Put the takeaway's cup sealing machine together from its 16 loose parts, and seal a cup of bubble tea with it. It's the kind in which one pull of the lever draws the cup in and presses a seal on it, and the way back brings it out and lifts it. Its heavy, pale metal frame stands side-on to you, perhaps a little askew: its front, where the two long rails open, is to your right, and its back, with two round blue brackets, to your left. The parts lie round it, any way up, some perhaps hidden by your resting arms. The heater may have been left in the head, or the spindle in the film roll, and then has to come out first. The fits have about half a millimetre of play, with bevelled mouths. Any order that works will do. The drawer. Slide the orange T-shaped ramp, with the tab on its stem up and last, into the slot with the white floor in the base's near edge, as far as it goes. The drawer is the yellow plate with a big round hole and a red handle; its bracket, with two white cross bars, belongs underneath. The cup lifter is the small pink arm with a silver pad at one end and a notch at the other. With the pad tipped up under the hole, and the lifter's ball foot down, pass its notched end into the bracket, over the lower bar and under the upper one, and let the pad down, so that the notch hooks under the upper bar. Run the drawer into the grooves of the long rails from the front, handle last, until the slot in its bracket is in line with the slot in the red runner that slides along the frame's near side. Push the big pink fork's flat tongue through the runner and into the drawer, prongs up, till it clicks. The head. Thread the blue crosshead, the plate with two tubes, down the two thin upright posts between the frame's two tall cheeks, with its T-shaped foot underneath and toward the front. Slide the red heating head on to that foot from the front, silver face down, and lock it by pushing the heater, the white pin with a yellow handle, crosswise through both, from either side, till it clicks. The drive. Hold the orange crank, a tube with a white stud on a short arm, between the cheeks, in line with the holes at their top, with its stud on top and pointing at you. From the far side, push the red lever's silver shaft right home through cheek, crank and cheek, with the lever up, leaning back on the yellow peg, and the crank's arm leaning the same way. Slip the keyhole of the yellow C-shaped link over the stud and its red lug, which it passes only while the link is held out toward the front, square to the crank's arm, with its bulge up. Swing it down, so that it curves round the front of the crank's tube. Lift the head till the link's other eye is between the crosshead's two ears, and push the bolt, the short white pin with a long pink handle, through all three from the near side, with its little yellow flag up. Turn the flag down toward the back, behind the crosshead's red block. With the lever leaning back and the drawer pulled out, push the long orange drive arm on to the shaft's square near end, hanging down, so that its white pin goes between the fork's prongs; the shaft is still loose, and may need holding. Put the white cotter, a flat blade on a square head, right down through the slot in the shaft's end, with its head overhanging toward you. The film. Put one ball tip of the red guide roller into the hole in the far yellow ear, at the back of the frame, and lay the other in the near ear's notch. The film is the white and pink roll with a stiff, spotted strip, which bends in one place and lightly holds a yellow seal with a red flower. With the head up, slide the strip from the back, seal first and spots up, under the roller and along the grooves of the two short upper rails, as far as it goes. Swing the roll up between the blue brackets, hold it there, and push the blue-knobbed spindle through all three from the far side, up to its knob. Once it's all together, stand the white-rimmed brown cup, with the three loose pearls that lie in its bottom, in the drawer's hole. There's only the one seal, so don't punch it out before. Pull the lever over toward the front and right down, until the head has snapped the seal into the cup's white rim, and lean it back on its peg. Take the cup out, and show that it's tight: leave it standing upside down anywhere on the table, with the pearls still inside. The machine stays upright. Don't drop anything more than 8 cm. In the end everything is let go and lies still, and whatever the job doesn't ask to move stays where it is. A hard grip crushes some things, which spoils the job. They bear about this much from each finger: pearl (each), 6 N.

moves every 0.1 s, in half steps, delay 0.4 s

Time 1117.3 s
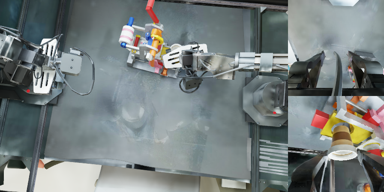C579 R533700334489587548404502473050 L442671299522598498508500600047

R504520500
R506520499
R506520499
R506520499
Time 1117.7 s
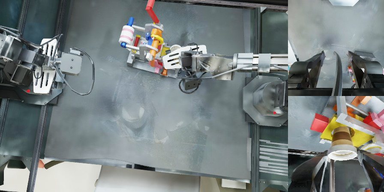C579 R533702334489587548404502473050 L442671299522598498508500600047

R504520500
R506520501
R506520501
R506520499
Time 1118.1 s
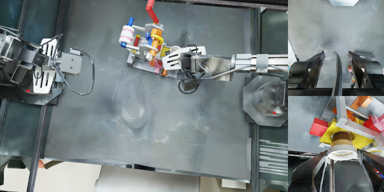C579 R532704334488587548404502473050 L442671299522598498508500600047

R508520501
R508516501
R508510503
R508508503
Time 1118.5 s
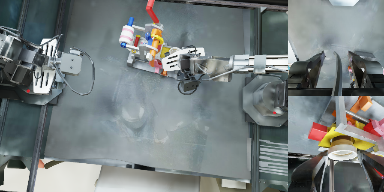C579 R532706334488587548404502473050 L442671299522598498508500600047

R506508503
R508508501
R508508503
R508508503
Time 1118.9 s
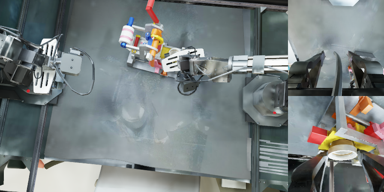C579 R532707334488587548404502473050 L442671299522598498508500600047

R506506503
R506506501
R508506503
R506506501
R508506503
R506508503
R508506503
R506506501
R506506501
R508506503
R508508503
R508508503
R506506501
R506506501
R508506503
R508508503
R508506503
R508506503
R502506500
R502504500
R502506498500500498514
R502506502500500498509
R502504500500500500507
hold
R502504500
R504506500
R504504500
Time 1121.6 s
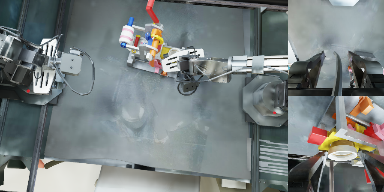C579 R532708334488587548404502473057 L442671299522598498508500600047

R504504500
R504504500
R504504500
R504504500
R504506500
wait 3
R503490494
R505476487
R506466481 L522496522488492497493
R502456478 L542492542475484494493
R498462484 L541490544477480494495
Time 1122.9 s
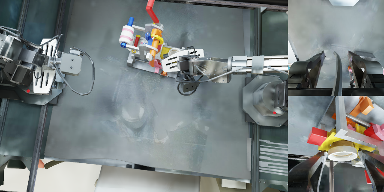C579 R532708334489587548404502473058 L442671299522598498508500600047

R499468486497508506491 L543488544475478492500
R499468488493518509491 L548484541469480491500
R497470490495516511495 L542486540475480492500
R503474490493522511500 L545488544475480490500
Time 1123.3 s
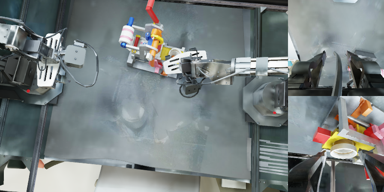C579 R534705330490587548404504473058 L447671305524597490501510600041

R505476487489530513500 L551486543471482489500
R503478488491524513500 L542486540475482490500
R506476483491526513500 L545484544475480492500
R512472479489530515500 L551482543471482491500
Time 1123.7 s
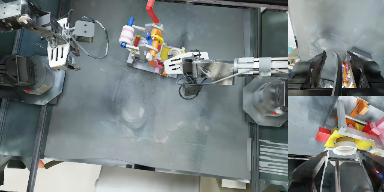C579 R536702329493589546401500484049 L453669311529593478493525596041

R508472483493522513500 L540486540477484492500
R512472479491524513500 L541484544475482490500
R519472472489530513500 L551480545471480489500
R518474476491524511500 L540484540477484490500
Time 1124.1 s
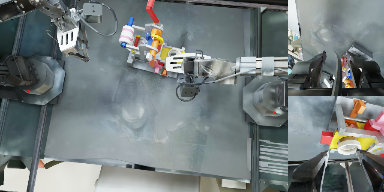C579 R538701326496591541400494502049 L462668319536587467482541589041

R521474472491524511500 L543482544477482490500
R531472467489530513500 L549478547471482489500
R523476472491522511500 L538480540477484490500
R527476467491524509500 L541480544475482490500
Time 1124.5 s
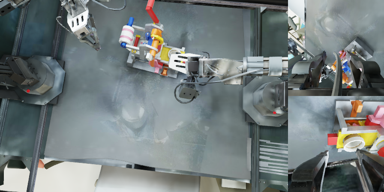C579 R541697323496593537402489518049 L469666327544580459474555579041

R534474462489530511500 L549476549473480487500
R527478467491522509500 L540480540479484488500
R531476467489524509500 L541478544477482490500
R536474460487530511500 L549474549471480489500
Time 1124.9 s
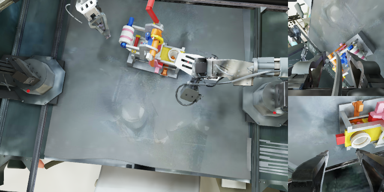C579 R546694318497594533407485534049 L476665334551572452469567568041

R529476467491522509500 L538478540477482490500
R531476465489524509500 L539476544477480488500
R536474458487530511500 L547472550473480487500
R529478467491522509500 L538474540479484488500
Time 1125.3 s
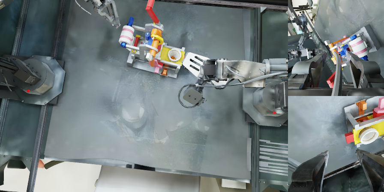C579 R552690313496596528416482551049 L484663342559562448465578552041

R530478463491524509500 L539474546477482488500
R536476458489530511500 L547470552473478487500
R529480465491522509500 L536472543479482488500
R529480465489522509500 L539472544479482488500
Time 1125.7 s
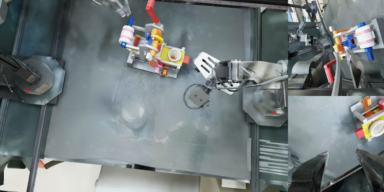C579 R558686307495597523426481565049 L491662350567551446463586535041

R534478462487530509500 L545468552475478486500
R527480467489522507500 L537470545481482488500
R527480465489524509500 L515474525491490491500
R532480463487530509500 L501474508499498492500
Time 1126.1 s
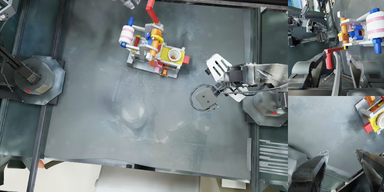C579 R564683301493598518439481577049 L499661357575541447463591518041

R536476458485536512500 L498476504501498494500
R532478461485534512500 L498478504501498494500
R521486474491522507500 L496478504501498494500
R518490476491520507500 L496478502501498494500
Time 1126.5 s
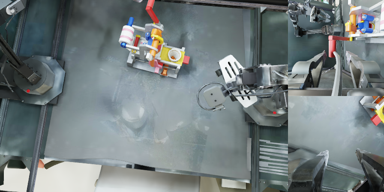C579 R570679295490599513455484588049 L504660362579534449464593507041

R516490476491522507500 L496478502501500494500
R516490478491522507500 L496476502501498494500
R509494485494514505500 L496478502501500494500
R505496487494514505500 L496476502501498494500
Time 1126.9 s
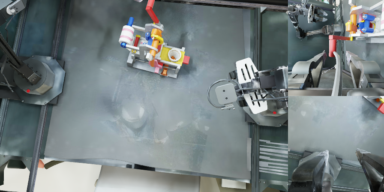C579 R575676290486599509473488595049 L504660362579534449464593506041

R507496487492516505500 L496476502503498494500
R507494485490518505500 L494478503
R505494487492516505500 L496476500501500494500
R507496485491524507500 L494478503
